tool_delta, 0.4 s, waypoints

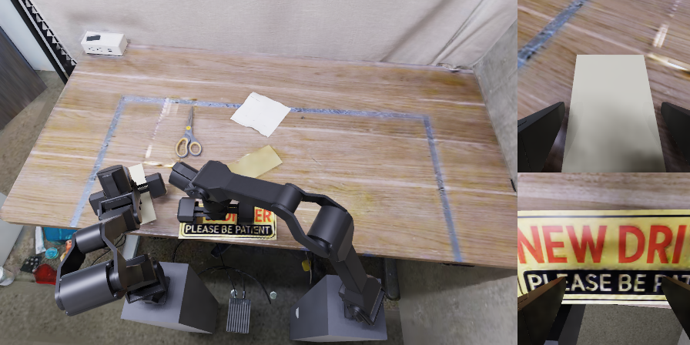R -90 805 291, -3 100 1, 100 3 -1, 85. L -346 819 397, -28 68 68, 93 0 38, 85. Camera 838, 2 88 48, 100 -2 0

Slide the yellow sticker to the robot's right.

R500500500500500500501 L556505456500500500501
